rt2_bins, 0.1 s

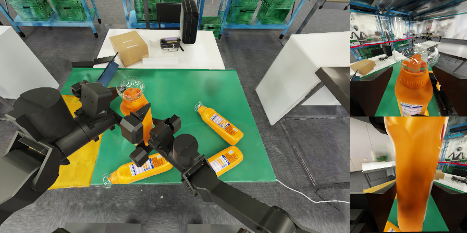R 326 60 327, 66 75 -5, 75 -66 1, 59. L 335 63 453, 79 -59 -17, -60 -80 -1, 86. Camera 68 -34 762, 57 -2 -82, 1 -100 3

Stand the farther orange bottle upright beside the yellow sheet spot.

0 128 128 128 128 128 128 200 113 140 131 128 128 128 0
